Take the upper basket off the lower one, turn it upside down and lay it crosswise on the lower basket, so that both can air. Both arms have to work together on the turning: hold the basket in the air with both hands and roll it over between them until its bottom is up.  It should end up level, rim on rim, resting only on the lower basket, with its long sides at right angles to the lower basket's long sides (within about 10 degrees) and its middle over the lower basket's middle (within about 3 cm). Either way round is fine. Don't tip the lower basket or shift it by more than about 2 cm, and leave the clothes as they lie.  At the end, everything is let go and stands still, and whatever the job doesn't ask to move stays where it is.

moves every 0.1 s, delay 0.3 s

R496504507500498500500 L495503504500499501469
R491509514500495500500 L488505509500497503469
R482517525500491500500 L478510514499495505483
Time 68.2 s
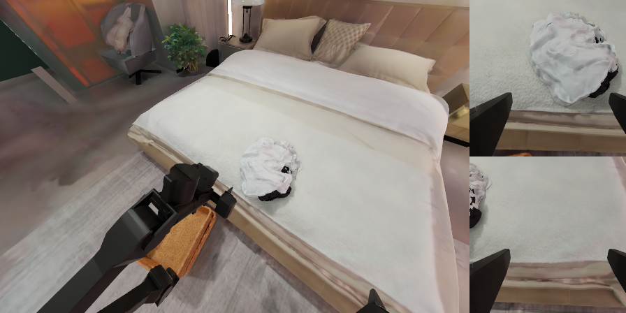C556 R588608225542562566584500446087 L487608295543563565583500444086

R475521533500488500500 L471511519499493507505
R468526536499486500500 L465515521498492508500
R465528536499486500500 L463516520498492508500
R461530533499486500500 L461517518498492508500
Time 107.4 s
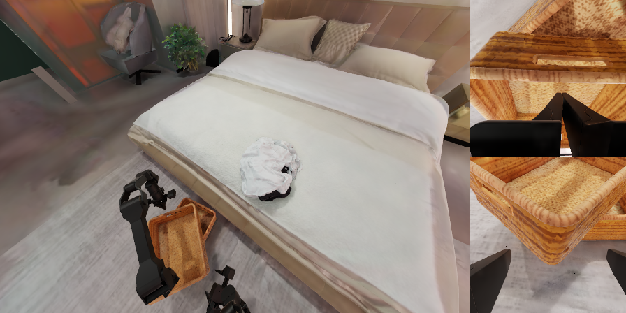C556 R468727216426557534542501591085 L389722297522584450591502542000

hold
R497503501500500500495 L498505503501501500506
R495506503500500500495 L497510506
R493507504500500500491 L497513507
R492507504 L499514504500502500500
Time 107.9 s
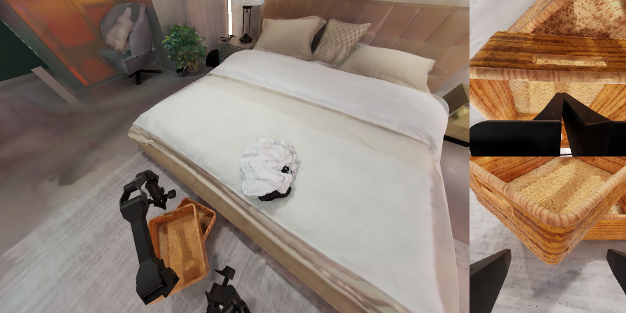C556 R468727216426557534542500591084 L389722298521584450591502542000

R493507504500499501500 L499514501
R493507503 L500516500500502500500
R493507504 L500516500500502500500
R492507503 L500515500500502500500
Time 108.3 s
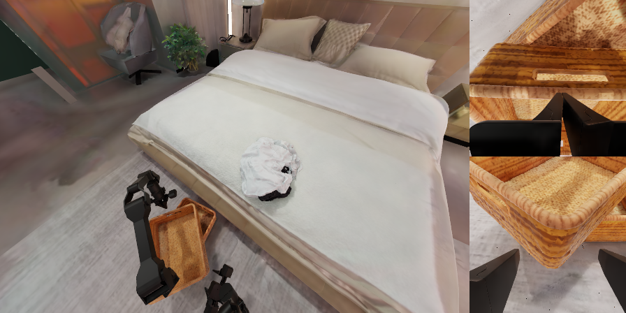C556 R465730218425557534542501591074 L388728299521584450591502541000

R494506503 L500512500
R494506502 L500511499501502500500
R494506502500499501500 L501512496
R493505503 L501513496501502501500
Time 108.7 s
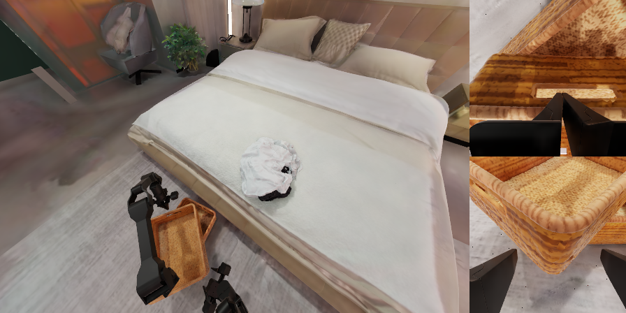C556 R463732219425557533541501591074 L388733299520584450592502539000

R495505502 L502512497
R495505503 L501511497
R495504502 L501510496
R496503501 L501508497500501500500
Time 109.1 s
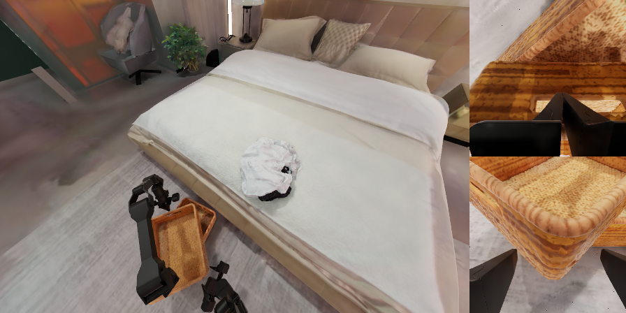C556 R460735220424556533540501591074 L388738298518585451593502537000

R497503501 L502506496
R497503501 L501505496
R497503502 L502506495
R497503501 L501505496
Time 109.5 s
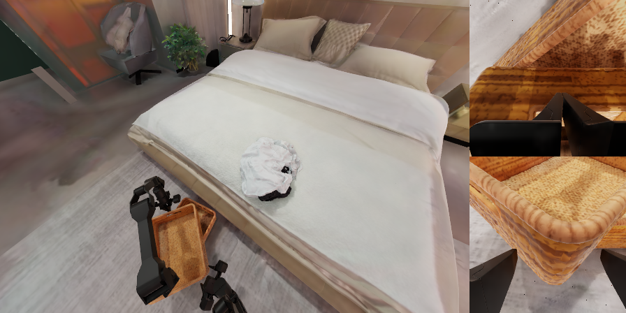C556 R458736220424556533540501592074 L389741297517585450593502536000

R497502501 L502505496
R498502500 L501504498
R498501502 L502502497
R497501503 L502501496
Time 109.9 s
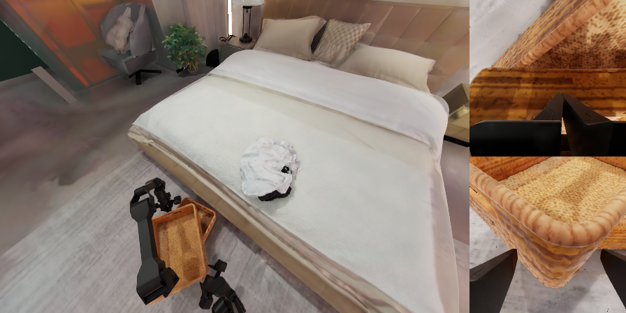C556 R457737221424556533540501591074 L389743296517585450593502536000

R498501502 L502500497
R498501502 L502500498499500499500
R498500503 L503500496
R498500503 L503500497
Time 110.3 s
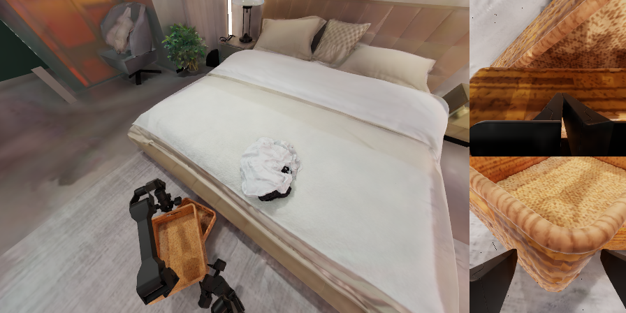C556 R456738222424556533540501591074 L390743295517585451593502536000

R497499502 L504500495
R497499503 L504500495
R497499505 L504501494
R496498505 L504501494
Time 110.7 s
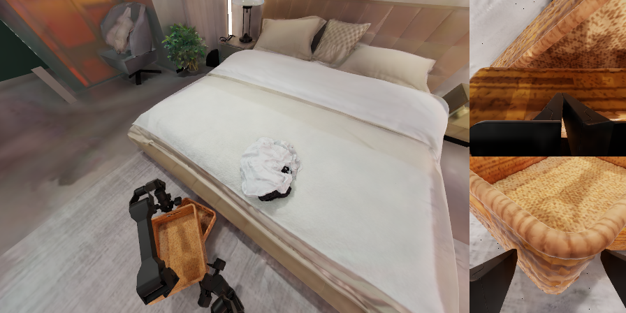C556 R456738222424557532540502592074 L390743294517586451593502536000

R496498505 L505500494
R497497504 L505501495
R497497504 L504501495
R498497504 L504501494497500498500
